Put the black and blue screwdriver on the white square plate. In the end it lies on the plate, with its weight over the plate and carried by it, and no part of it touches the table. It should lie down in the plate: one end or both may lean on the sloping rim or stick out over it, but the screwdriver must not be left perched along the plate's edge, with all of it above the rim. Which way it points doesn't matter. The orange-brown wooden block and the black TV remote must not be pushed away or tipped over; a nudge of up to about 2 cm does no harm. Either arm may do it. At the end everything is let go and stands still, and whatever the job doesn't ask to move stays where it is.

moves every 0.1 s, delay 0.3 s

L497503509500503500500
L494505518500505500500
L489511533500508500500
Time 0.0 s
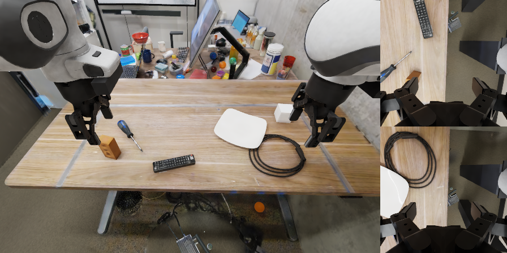C546 R569586323499600497500497400085e567497207 L444584324502600497500497400085e442497209

L487514541500511500500
L485519548500514500500
L484521551500515500500
L484524552501515500500
L484526550501515500500
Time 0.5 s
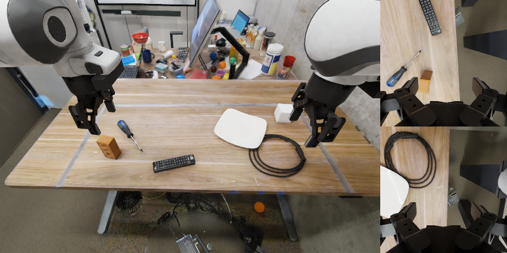C546 R569586323499600497500497400085e567497207 L440589338501600498485498401085e442492224

L485530547500515500500
L485532547500515500500
L487536545500514500500
L488537543501514499500
L488541539501515499500
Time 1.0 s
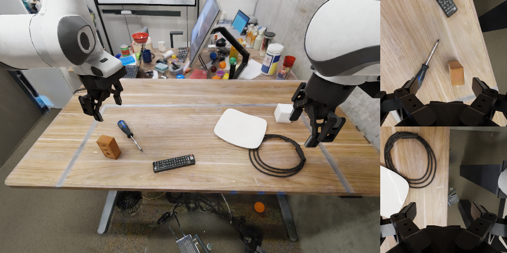C546 R569586323499600497500497400085e567497207 L432601360500600498460498408085e440490252

L488544537501515499500
L490544531500514500500
L493542529500513500500
L495534522501510500500
L495530517501508499500
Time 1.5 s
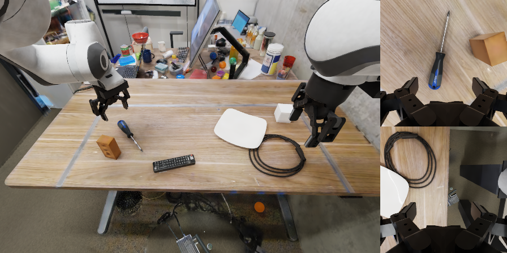C546 R569586323499600497500497400085e567497207 L425622381500600499436499423085e440499281

L497520509500506499500
L498513507500504499500
L500505504
L501502502
hold
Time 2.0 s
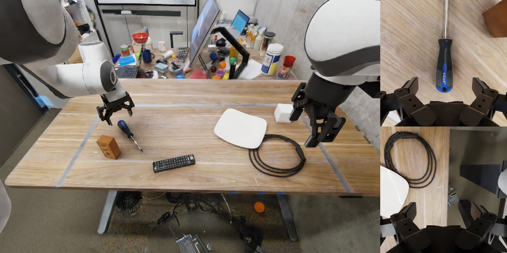C546 R569586323499600497500497400085e567497207 L422640391500600499423500436085e439510296

hold
L501510499
L501517497
L501520497
L500511499
L500506501
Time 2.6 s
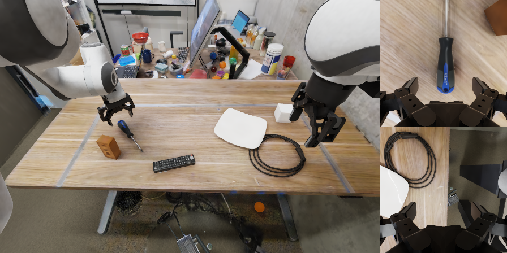C546 R569586323499600497500497400085e567497207 L422643391500600500423500437085e438511298

L500507500
L501510500
L501510501
L500508501
L500507501
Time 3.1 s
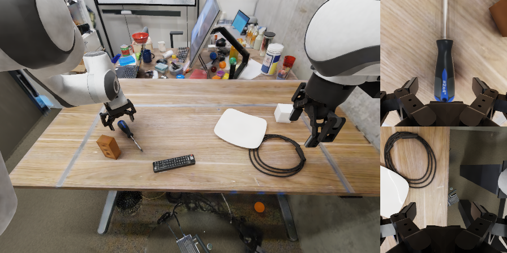C546 R569586323499600497500497400085e567497207 L422649391500600500423500437085e438513300

L500508500
L501505501
L500502501
hold
hold
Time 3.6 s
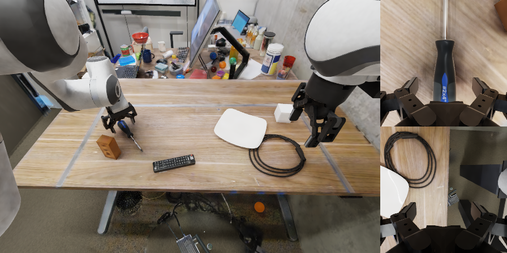C546 R569586323499600497500497400085e567497207 L422653390500600500423500437085e438515302

hold
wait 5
L500500500500501500460
L500500500500501501460
L500500500500500501460
L500500500500500500460
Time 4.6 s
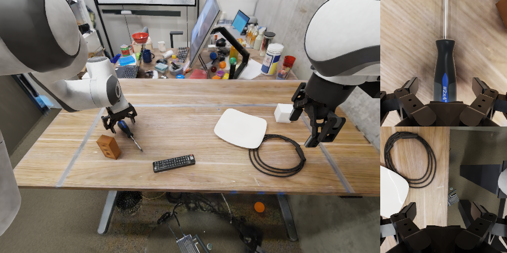C546 R569586323499600497500497400085e567497207 L422653391501600500422500437083e438515302

L500500500500500500460
L500500500500500500460
L500500500500500500460
L500500500500500500463
L500500500500500500466
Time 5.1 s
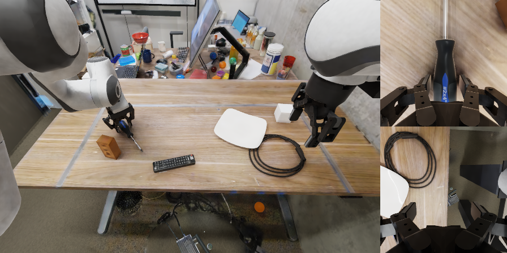C546 R569586323499600497500497400085e567497207 L422653391500600500422500437041e438515302

L500500500500500500467
L500500500500500500467
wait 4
L503490500
L505480500
L519468500
L530464499
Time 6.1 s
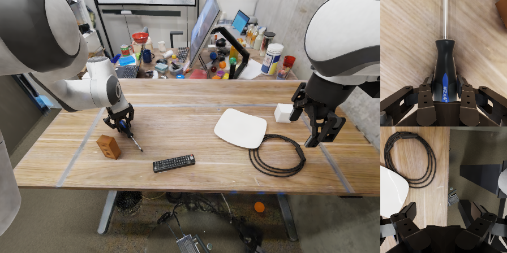C546 R569586323499600497500497400085e567497207 L422653391500600500422500437033e438515302

L547469499
L554474499
L558480500
L557483500
L557487501499500500490
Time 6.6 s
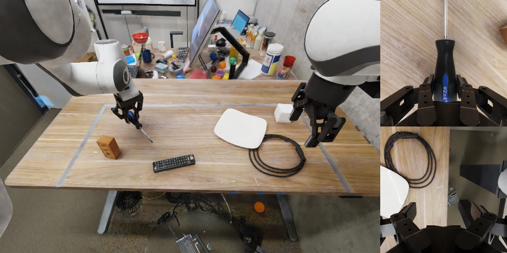C546 R569586323499600497500497400085e567497207 L438638392501600500422501437033e443508295

L558489501
L559491502
L559493503
L559496503499499500490
L558496503
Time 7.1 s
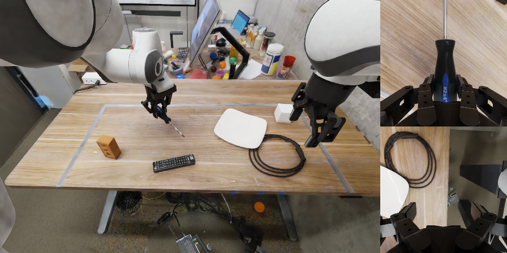C546 R569586323499600497500497400085e567497207 L470631392501600499422500438033e452507292

L559497503
L560498503
L560500503499500500490
L559500504
L559501505
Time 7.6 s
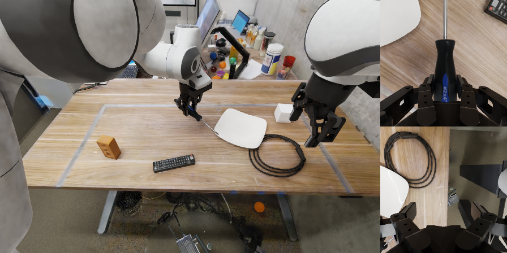C546 R569586323499600497500497400085e567497207 L502629393502600498422500437033e462512295

L560501504
L556503503499500500490
L551503504
L541503505
L535503504
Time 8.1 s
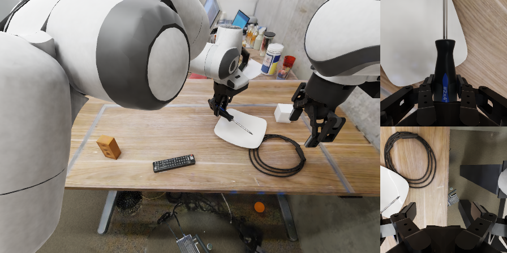C546 R569586323499600497500497400085e567497207 L535630393502600497422500438033e474523301

L523502503
L513500503
L503498503
L500498502
hold
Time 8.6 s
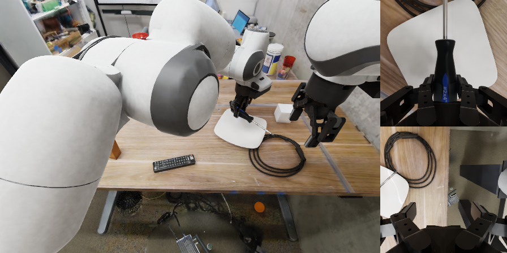C546 R569586323499600497500497400085e567497207 L554633394502600497422500438033e483535304

hold
hold
L500498501
hold
hold
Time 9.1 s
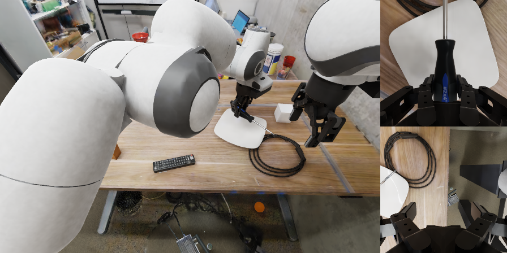C546 R569586323499600497500497400085e567497207 L554633395502600497422500438033e484536304

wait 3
L501514497
L502526494
L503532493
L503517497
L501508500
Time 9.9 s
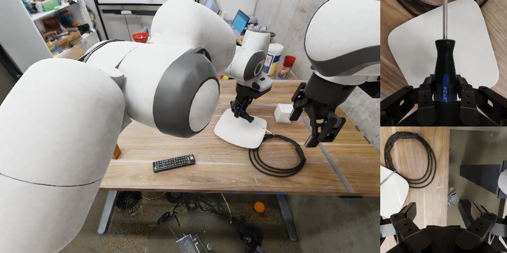C546 R569586323499600497500497400085e567497207 L554635394502600496422499438033e484537305

L500509500
L499515499
L500514500
L500508500
L500506500
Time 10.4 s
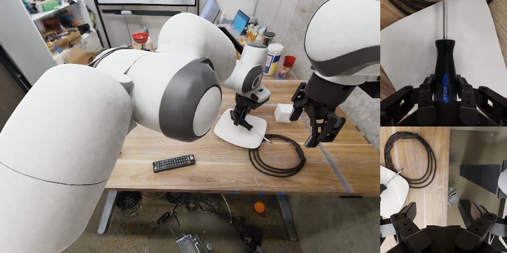C546 R569586323499600497500497400085e567497207 L555645392502600496422499438033e485540306

L500508500
L501509500
L501508500
L501504501
L500503501
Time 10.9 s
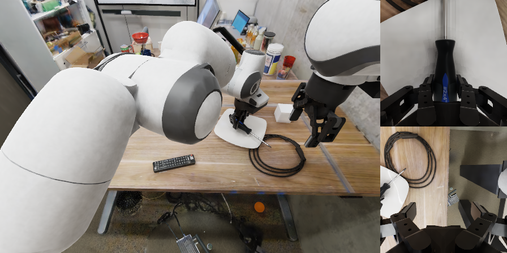C546 R569586323499600497500497400085e567497207 L555650392502600496422499438033e485542306

L500503501
L500503500
L500503500
L500503500
L500503500
L500502500
L500502500
L500502500
L500502500
L500502500
L500502500
L500502500
L500502500500500499540
L500502500500500499540
L500502500500500500540
L500499500499500500540
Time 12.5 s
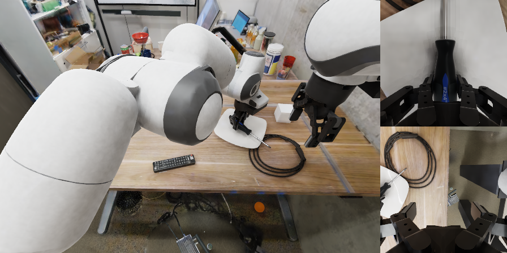C546 R569586323499600497500497400085e567497207 L555650392502600497422500437033e486543306

L500496500499500500535
L500492501500500500527
L499483499500500500518
L499473499500500500509
L499459498
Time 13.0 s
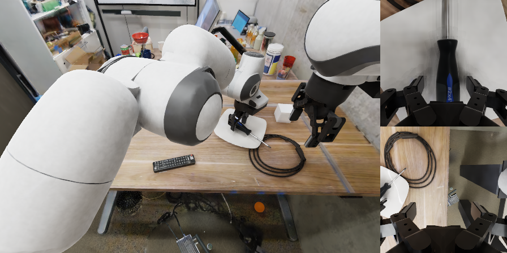C546 R569586323499600497500497400085e567497207 L555651392503600497422500437071e485543306

L499453498
L499451498
L499453498
L500474498
L500493498
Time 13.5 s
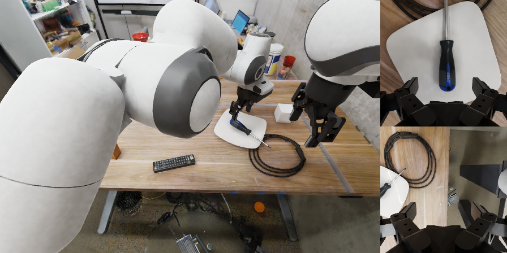C546 R569586323499600497500497400085e567497207 L555635393503600497422500438085e484536304

L500505499
hold
L500497500
L500498499
hold
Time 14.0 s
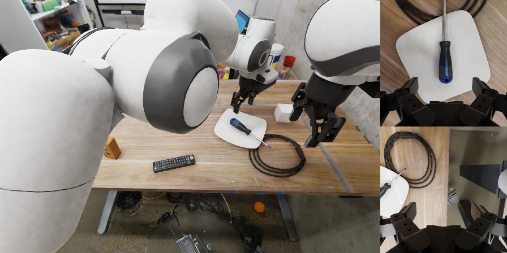C546 R569586323499600497500497400085e567497207 L555624392502600497422500438085e483531302

hold
hold
hold
hold
hold
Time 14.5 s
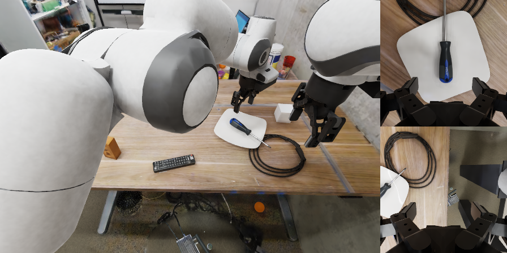C546 R569586323499600497500497400085e567497207 L555624392503600496422500437085e482531302

hold
hold
hold
hold
hold
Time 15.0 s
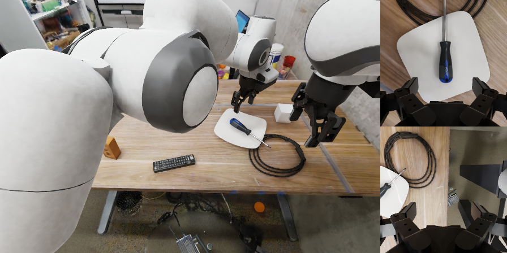C546 R569586323499600497500497400085e567497207 L555624392503600496422500437085e482531302

hold
hold
hold
hold
hold
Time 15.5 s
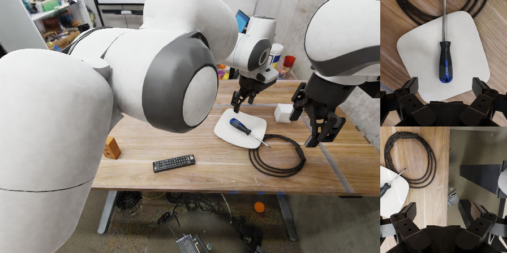C546 R569586323499600497500497400085e567497207 L555624392503600496422500437085e482531302

done
